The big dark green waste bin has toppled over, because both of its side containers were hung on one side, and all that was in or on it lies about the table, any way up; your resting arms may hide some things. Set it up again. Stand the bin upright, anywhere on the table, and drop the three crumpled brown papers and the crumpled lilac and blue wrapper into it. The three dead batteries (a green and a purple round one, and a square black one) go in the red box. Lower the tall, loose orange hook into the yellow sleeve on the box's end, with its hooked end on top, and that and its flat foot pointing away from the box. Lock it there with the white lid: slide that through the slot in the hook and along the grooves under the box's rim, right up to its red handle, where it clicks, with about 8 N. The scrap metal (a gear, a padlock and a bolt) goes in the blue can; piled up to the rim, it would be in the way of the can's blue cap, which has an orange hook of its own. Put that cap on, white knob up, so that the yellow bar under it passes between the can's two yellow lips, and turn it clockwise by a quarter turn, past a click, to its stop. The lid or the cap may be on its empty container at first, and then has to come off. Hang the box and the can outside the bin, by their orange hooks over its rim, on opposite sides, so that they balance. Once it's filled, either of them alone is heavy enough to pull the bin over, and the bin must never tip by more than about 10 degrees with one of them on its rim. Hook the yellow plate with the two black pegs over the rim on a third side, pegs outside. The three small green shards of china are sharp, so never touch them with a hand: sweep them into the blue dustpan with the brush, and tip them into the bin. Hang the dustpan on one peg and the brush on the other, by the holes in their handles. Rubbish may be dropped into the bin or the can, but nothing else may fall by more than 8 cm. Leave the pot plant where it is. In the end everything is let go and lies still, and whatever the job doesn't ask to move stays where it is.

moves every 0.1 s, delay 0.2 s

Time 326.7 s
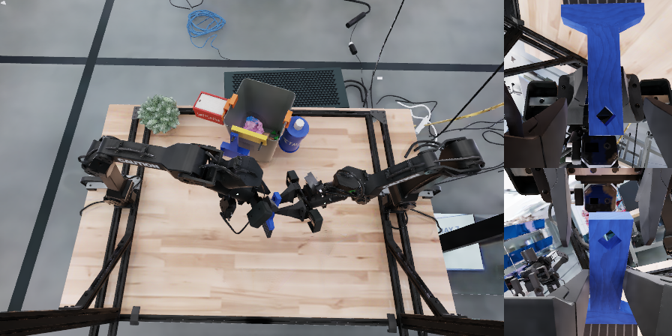C566 R514690303405489472470537588024 L515683306570571494470537588051

L502502499
L502501501500500500460
L501501500500500500460
L500500500500500500461
L500500500500500500477
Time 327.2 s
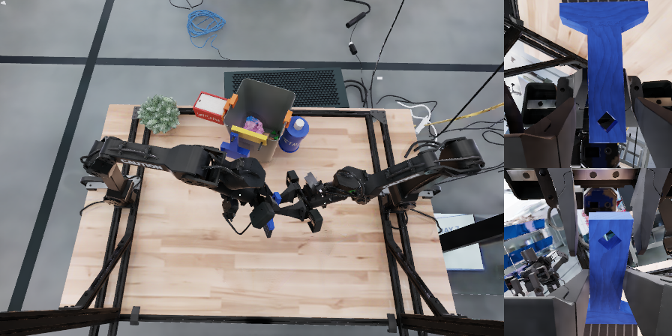C566 R514690303405489472470537588024 L516684306570571494470537588032

L500501501500500500477
L500500500500500500477
hold
hold
hold
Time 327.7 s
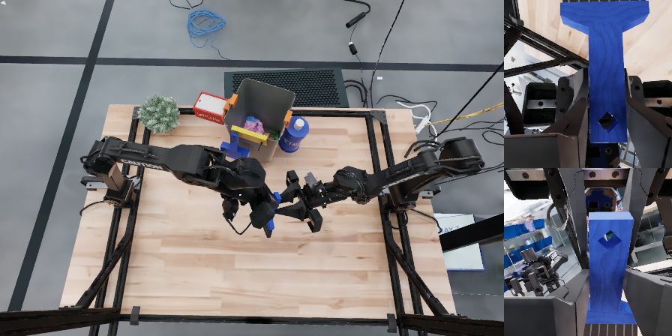C566 R514690303405489472470537588024 L516684306570571494470537588024

hold
R500499500500500501517
R500500500500500500517
R500500500500500500515
hold
hold
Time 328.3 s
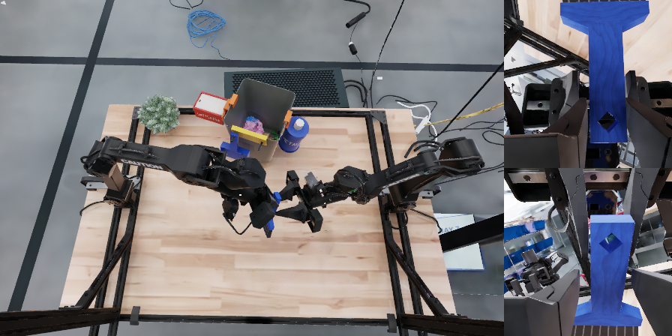C566 R514690303405489472470537588039 L516684306570571494470537588024

hold
hold
R505501502
R510502503
R512502504
R511501503
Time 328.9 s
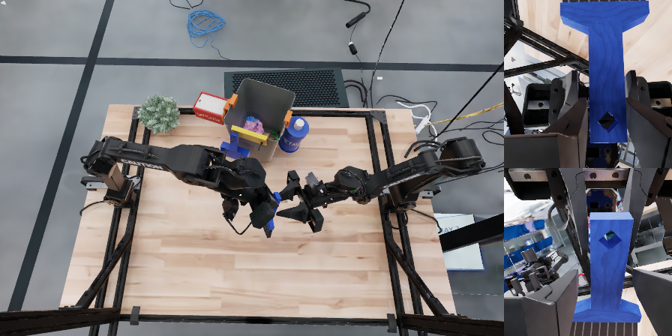C566 R515690303405489472470537588040 L516684306570571494470537588024

R510501503
R508501503
R506501502
R506501502500500500540
R506501502500500500540
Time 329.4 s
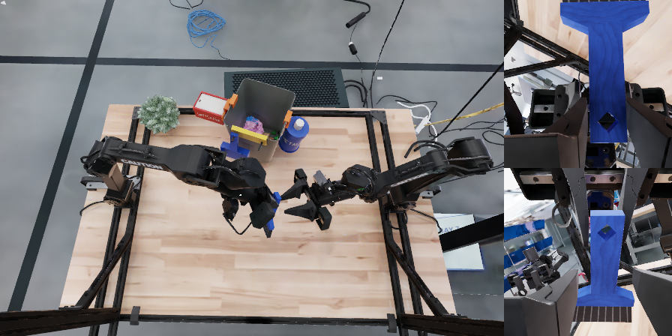C566 R520690304405489472470537588040 L516684306570571494470537588024

R506501502500500500528
R505501502500500500509
R505500502
R505501501
R505500501
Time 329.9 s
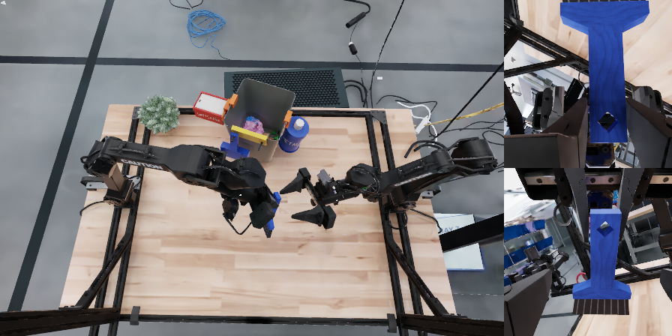C566 R523691305405489472470537588079 L516684306570571494470537588024

R505501501
R505500502
R504501502
R504501502
R505501501
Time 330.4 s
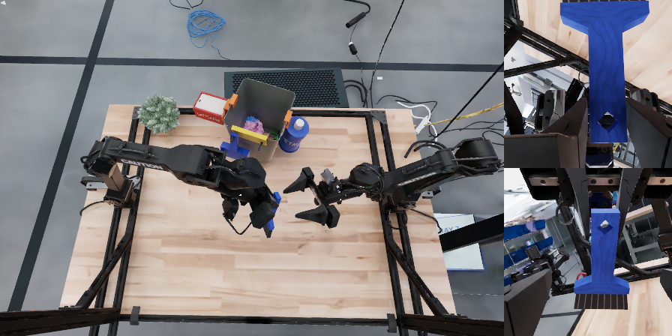C566 R525691306405489472470536588079 L516684306570571494470537588024

R505500501
R504501502
hold
hold
hold
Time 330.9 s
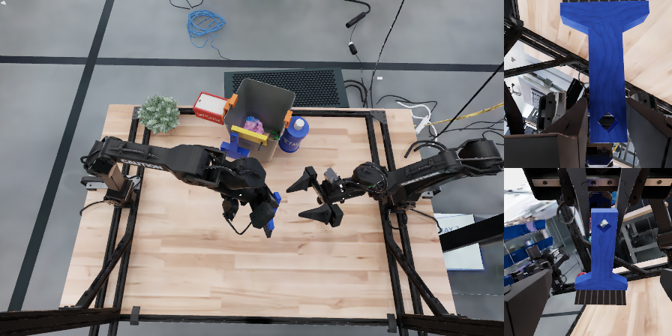C566 R527691307405489472470536588079 L516684306570571494470537588024

hold
L500503503501498501490
L498511511501492504490
L495520522502483508490
L491527533504475510490
L487529540507470511490
L483527544510468510490
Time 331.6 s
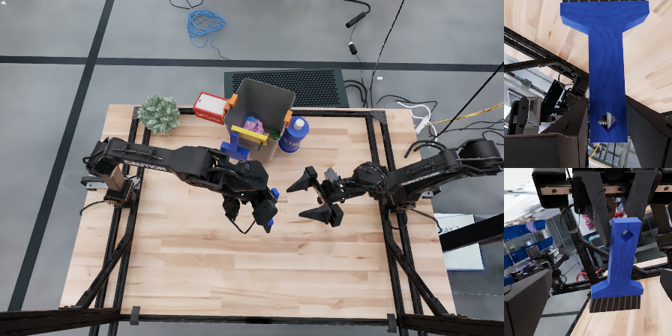C566 R527691307405489472470536588079 L515690312565576506455532583024

L479522545513467508490
L478515543515469505490
L479508538516473503490
L483503531515479501490
L487501523512485500490
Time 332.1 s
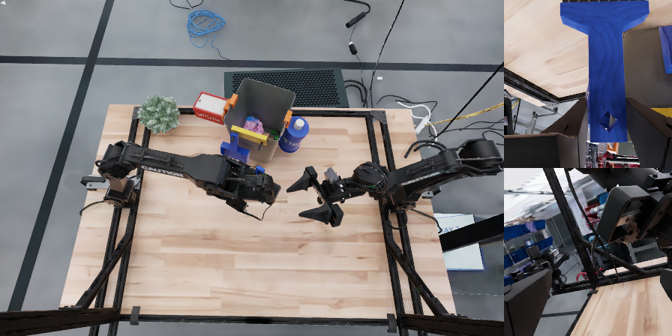C566 R527691307405489472470536588079 L506700334539575553415508552024

L492499513507491500490
L497500505503496500490
hold
hold
hold
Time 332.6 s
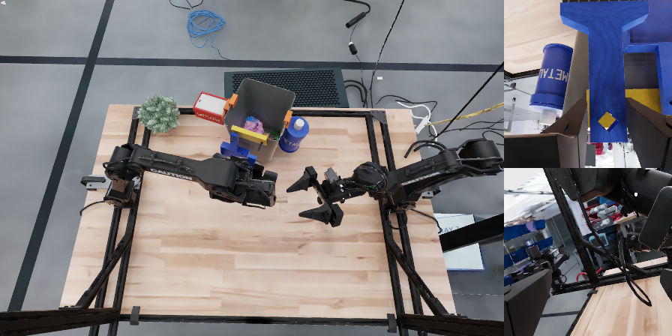C566 R528691307405489472470536588079 L501700342528566570407501536024

hold
L504504507
L510511522501501499490
L511513527502502499490
L506508515
L502502502
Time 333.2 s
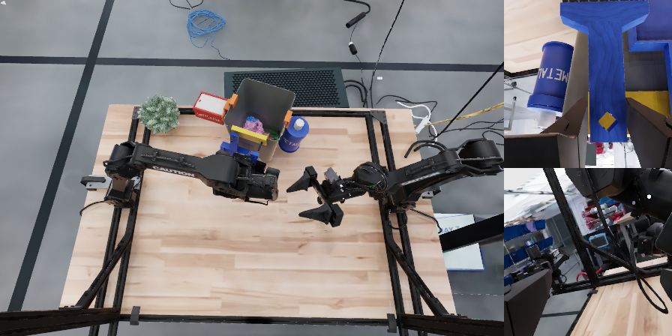C566 R528691307405489472470536588079 L504703347529565570407502537024

hold
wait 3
L501500502
L501501505500499500490
L502501504
L502501502
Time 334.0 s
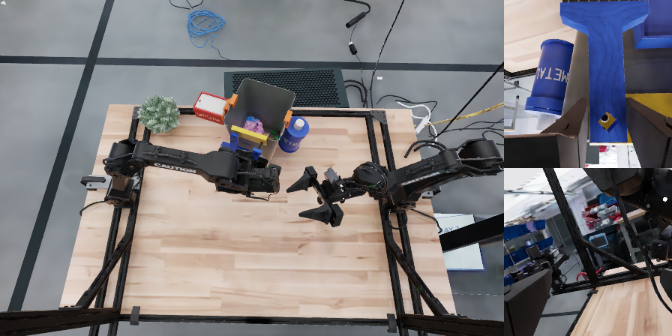C566 R528691307405489472470536588079 L505704350529565570407502537024

L501500503
L501502504
L502502505
L502502505
L501501503501499500490
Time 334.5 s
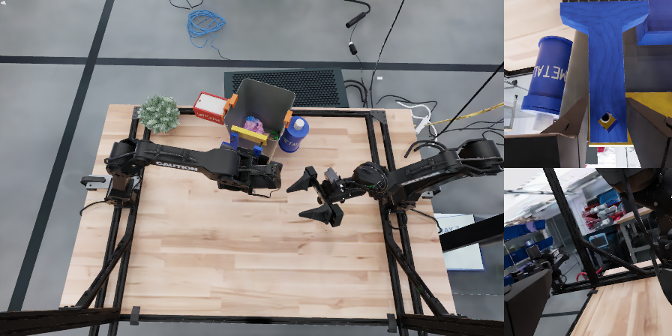C566 R528691307405489472470536588079 L506705351529565570407502537024

L501501503
L502501504
L502501504
L502502505
L501501503
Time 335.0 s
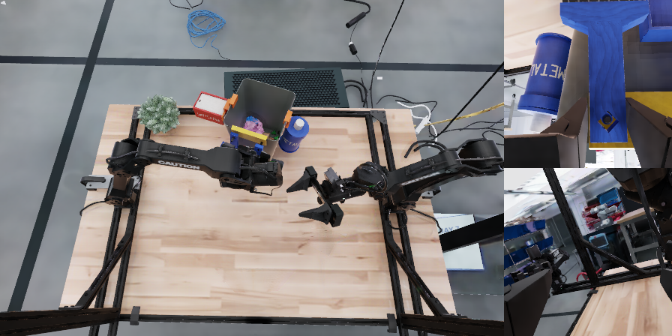C566 R528691307405489472470536588079 L506705353529565571407502536024

L501502503
L501502504
L502502504
L502502504
L501502503
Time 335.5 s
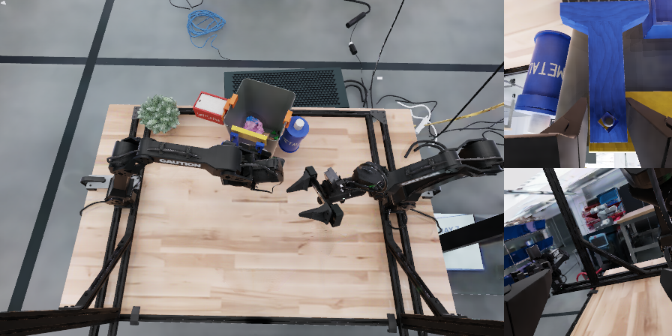C566 R528691307405489472470536588079 L507706355529565571407502536024

L500501502
hold
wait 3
L501500500500500500514
L500500500500500500513
L500500500500500500512
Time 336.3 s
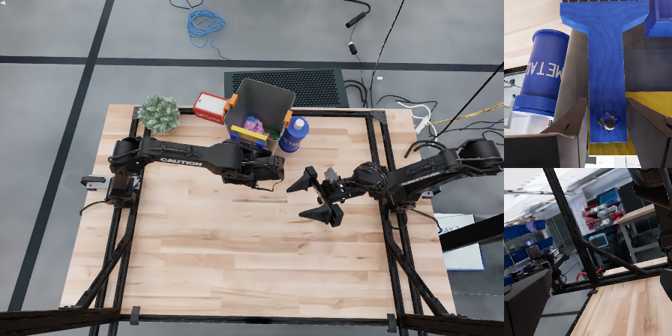C566 R528691307405489472470536588080 L508706356528565571407502536024

hold
hold
hold
hold
L498485495
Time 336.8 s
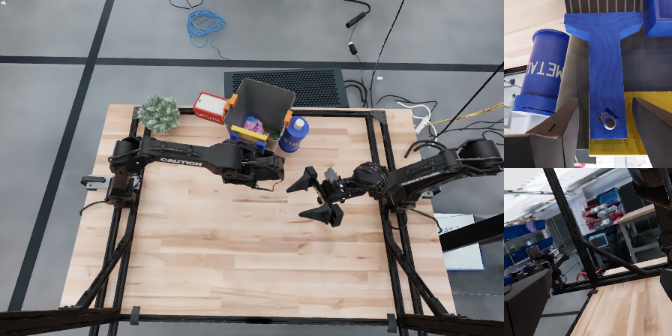C566 R528691307405489472470536588080 L508706356528565571407502536036

L495469489
L493461486500500500540
L493462487500500500540
L497478492500500500532
L498493497500500500513
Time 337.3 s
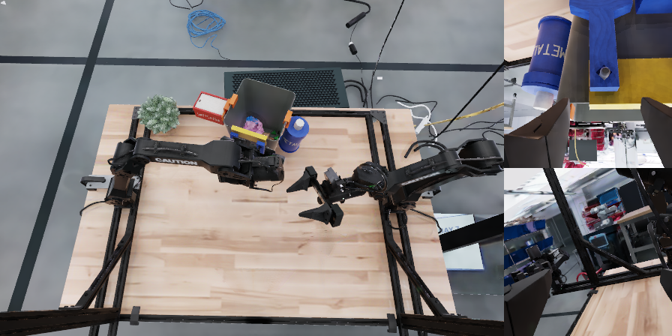C566 R528691307405489472470536588080 L506694352529565571407501536057

hold
hold
hold
hold
hold
